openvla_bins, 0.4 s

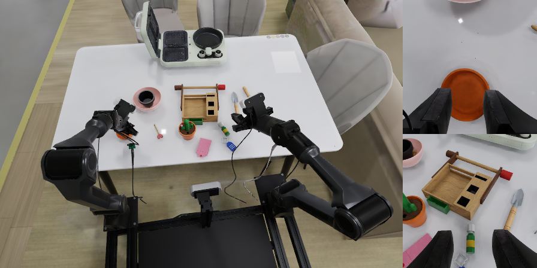R 139 -72 813, -43 -31 85, 86 -44 27, 33. L -318 -35 950, -5 6 100, 86 52 1, 27. Camera 885, -1 -50 -87

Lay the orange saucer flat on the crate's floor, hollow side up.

134 127 125 130 130 136 101 134 136 124 120 132 130 79
